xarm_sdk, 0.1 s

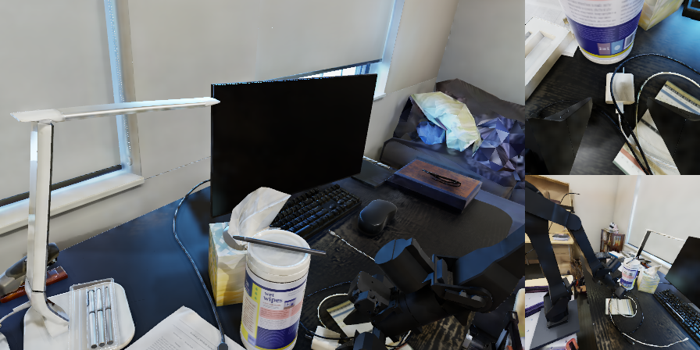R 298 74 51, 61 16 -78, 26 -97 1, 65. Camera 170 561 591, 51 -73 -45, -79 -60 8
arm.set_servo_cartesian([297.5, 74.2, 50.7, 179.2, -39.0, 15.6])
arm.set_gripper_position(643)

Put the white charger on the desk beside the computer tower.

arm.set_servo_cartesian([299.8, 74.8, 47.6, 179.4, -39.4, 15.2])
arm.set_gripper_position(650)
